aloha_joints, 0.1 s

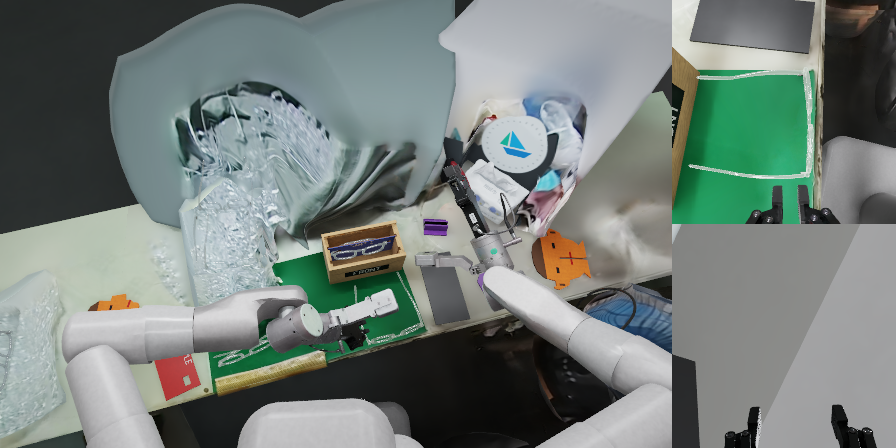R joints 80 68 -115 -97 -26 37 -45, 562 -274 329, 87 35 34, -48 44 76, 58. L joints -82 29 100 -115 -92 47 19, 320 -78 109, 18 -52 -84, -96 -27 -5, 12. Camera 73 -12 1133, 44 -2 -90, -6 -100 -1
[-1.432, 0.513, 1.740, -2.014, -1.600, 0.818, 0.334, 0.17, 1.399, 1.179, -2.012, -1.696, -0.459, 0.651, -0.793, 0.83]

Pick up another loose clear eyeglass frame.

[-1.438, 0.516, 1.746, -2.037, -1.665, 0.842, 0.348, 0.16, 1.399, 1.179, -2.012, -1.696, -0.459, 0.651, -0.793, 0.83]
